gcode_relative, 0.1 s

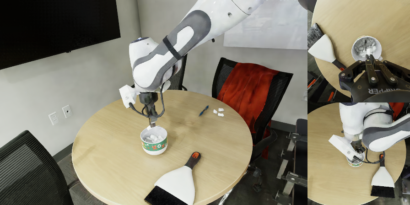R 698 107 147, -1 -1 -100, 78 -62 0, 8. Camera 311 581 587, 53 -69 -48, -82 -57 -10

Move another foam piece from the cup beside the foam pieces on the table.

G91 G1 X0.0 Y0.0 Z0.0 A0.0 B0.1 C-0.2 S0.0
